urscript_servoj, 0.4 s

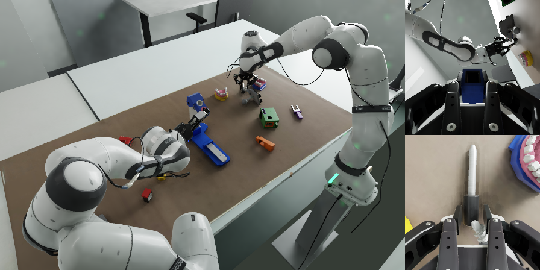R joints 15 27 -16 -102 2 134 43, 678 -413 35, 10 -11 -99, -67 -74 1, 33. L joints 57 51 -87 -138 -101 142 -77, 470 31 194, 22 -97 11, 44 0 -90, 32. Camera -175 522 868, 57 -42 -70, -59 -81 0
servoj([0.2581, 0.4724, -0.2839, -1.7859, 0.0320, 2.3423, 0.7462]) # right
rq_move(160) # right
servoj([1.0033, 0.8988, -1.5117, -2.4141, -1.7616, 2.4771, -1.3408]) # left
rq_move(161) # left

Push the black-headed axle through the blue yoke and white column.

servoj([0.2617, 0.5039, -0.2901, -1.7798, 0.0388, 2.3811, 0.7773]) # right
rq_move(158) # right
rq_move(255) # left
